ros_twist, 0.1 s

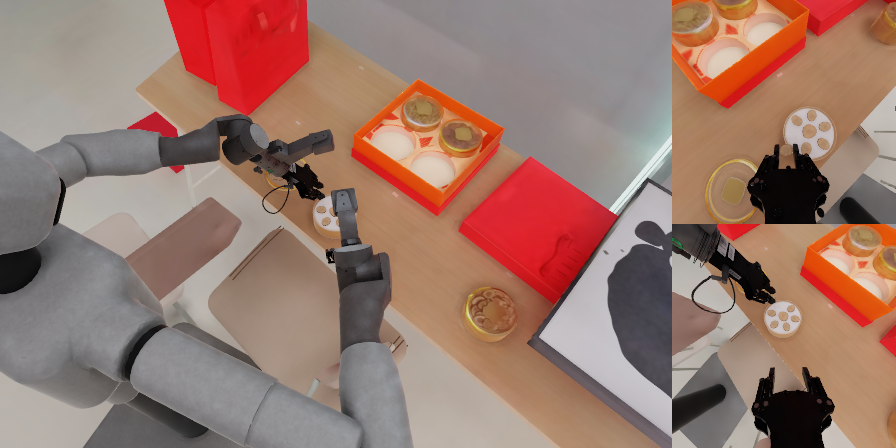R 415 -285 112, 48 32 -82, 57 -82 0, 50. L 557 -136 66, 34 -48 -81, -82 -57 0, 24. Camera -52 -515 1096, 45 25 -86, 47 -88 0

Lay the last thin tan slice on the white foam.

right_twist: {linear: {x: 0.000, y: 0.000, z: 0.000}, angular: {x: 0.00, y: 0.00, z: 0.00}}
right_gripper: {position: 0.050}
left_twist: {linear: {x: 0.006, y: -0.026, z: -0.015}, angular: {x: 0.00, y: -0.01, z: 0.04}}
left_gripper: {position: 0.019}
